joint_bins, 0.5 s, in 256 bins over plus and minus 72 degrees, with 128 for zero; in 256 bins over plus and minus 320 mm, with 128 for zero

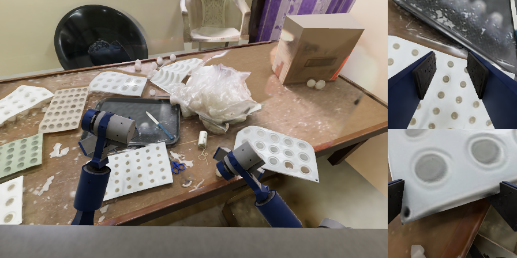R joints -78 101 48 -99 -42 103 66, 492 -197 23, 53 -40 -75, -61 -79 0, 86. L joints -100 -115 125 -115 42 115 -48, 510 275 95, 41 18 -89, 57 -82 10, 41. Torso joints 205. Base. Camera 116 0 657, 65 1 -76, 1 -100 0

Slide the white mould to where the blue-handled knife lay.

120 96 136 94 155 121 108 255 139 126 162 151 135 101 120 149 128 128 128 128
